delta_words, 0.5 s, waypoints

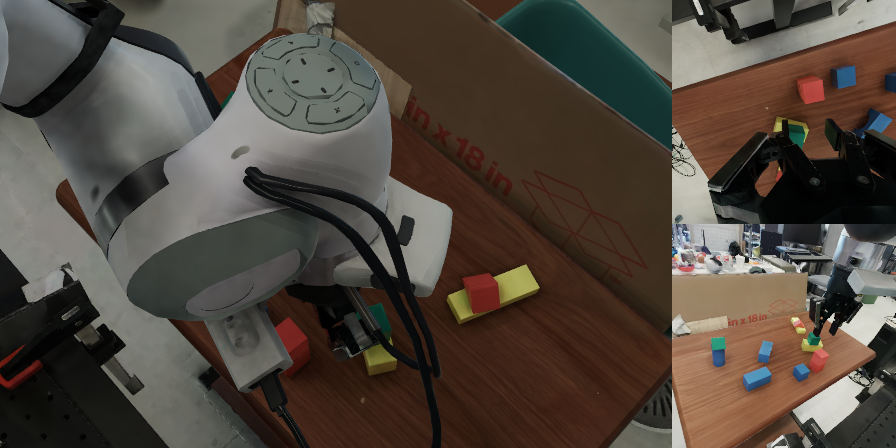R -9 688 280, 1 100 2, -49 -2 87, 49. Camera 792, 0 88 48, 100 0 0

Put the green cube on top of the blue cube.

R right 45 down 13 away 14 tipnear 1 cw 11 open 1
